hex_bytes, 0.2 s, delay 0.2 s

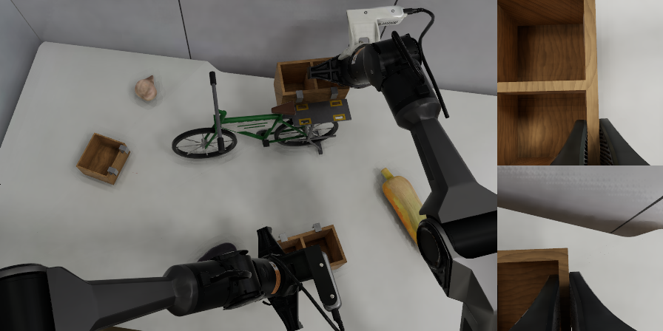R 177 700 462, -9 87 49, 99 3 13, 5. L 80 777 94, 43 90 13, 28 0 -96, 6. Camera 865, 0 93 36, 100 0 0

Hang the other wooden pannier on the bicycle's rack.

7FE7FB800800800800FFF9126C57BB7F17EC7D8FFF
